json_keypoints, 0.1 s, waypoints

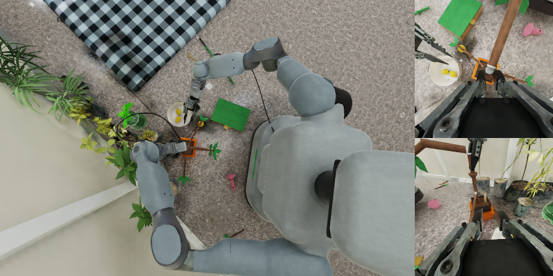R 431 -170 171, 17 90 -40, 98 -18 0, 27. L 415 -35 234, -38 -15 -91, -37 93 0, 14. Camera 286 -44 1251, 2 -6 -100, -99 -15 -1
{"right": {"points": [410.7, -278.4, 218.3, 407.7, -165.8, 170.9, 453.6, -174.2, 170.8]}, "left": {"points": [460.4, -17.8, 343.6, 408.9, -19.5, 233.9, 421.4, -51.2, 233.8]}}

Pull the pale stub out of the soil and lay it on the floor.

{"right": {"points": [419.6, -231.9, 208.1, 416.5, -119.3, 160.9, 461.3, -127.3, 160.7]}, "left": {"points": [460.4, -19.8, 341.7, 411.7, -28.0, 231.9, 419.1, -46.6, 231.8]}}
